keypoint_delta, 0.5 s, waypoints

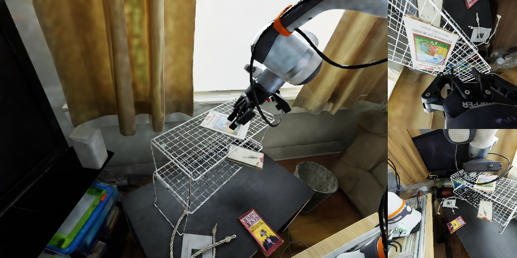R 167 400 561, -48 88 -5, -5 -9 -99, 58. Camera 868, 4 62 79, 100 -7 0

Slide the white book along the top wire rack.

R419513560484501507549513462
